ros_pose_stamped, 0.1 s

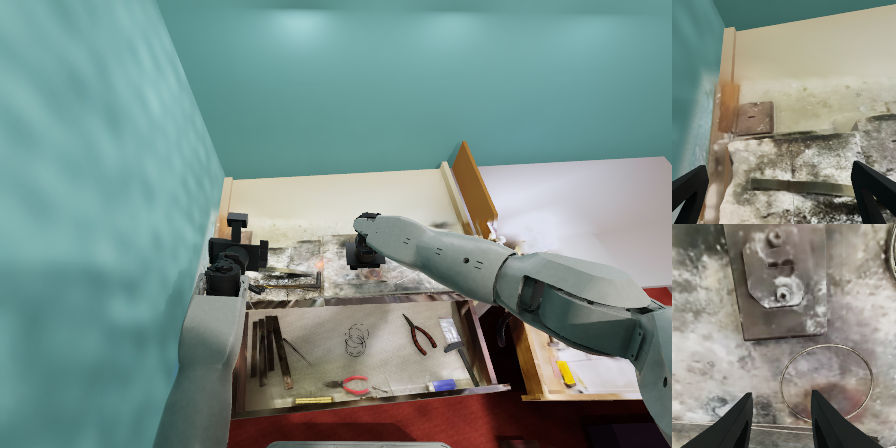R 606 -15 28, 9 2 -100, 6 -100 -1, 35. L 598 296 161, 79 8 -61, 0 -99 -13, 89. Base. Camera 158 59 882, 57 0 -82, 0 -100 0
right_pose: {position: {x: 0.6062, y: -0.0152, z: 0.0283}, orientation: {x: -0.999, y: -0.028, z: -0.044, w: 0.008}}
right_gripper: {position: 0.0349}
left_pose: {position: {x: 0.5983, y: 0.2955, z: 0.1606}, orientation: {x: -0.896, y: 0.030, z: -0.438, w: 0.060}}
left_gripper: {position: 0.0893}
base: {forward: 0.0000, left: 0.0000, turn_left: 0.000}

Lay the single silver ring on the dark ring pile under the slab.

right_pose: {position: {x: 0.6064, y: -0.0148, z: 0.0214}, orientation: {x: -0.999, y: -0.027, z: -0.044, w: 0.007}}
right_gripper: {position: 0.0358}
left_pose: {position: {x: 0.5984, y: 0.2956, z: 0.1605}, orientation: {x: -0.896, y: 0.030, z: -0.439, w: 0.060}}
left_gripper: {position: 0.0891}
base: {forward: 0.0000, left: -0.0001, turn_left: 0.000}
